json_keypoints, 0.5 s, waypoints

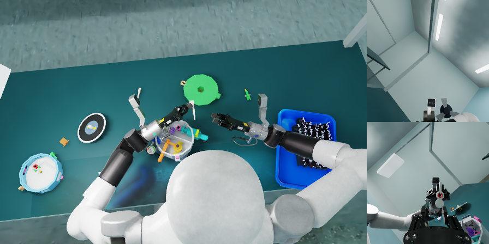R 386 -95 286, 27 91 32, 75 1 -66, 36. L 438 3 308, 36 -85 37, -71 1 71, 6. Camera 8 51 1260, 36 -2 -93, -9 -100 -1
{"right": {"points": [353.7, -204.2, 247.4, 364.8, -95.4, 304.2, 406.8, -94.9, 267.4]}, "left": {"points": [394.5, 105.2, 263.6, 428.5, 2.8, 317.7, 447.0, 2.5, 299.1]}}

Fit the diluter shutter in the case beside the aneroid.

{"right": {"points": [359.4, -172.6, 232.2, 380.4, -67.1, 292.4, 420.5, -67.4, 252.3]}, "left": {"points": [394.4, 105.1, 263.3, 430.6, 2.6, 315.2, 444.7, 2.4, 301.1]}}
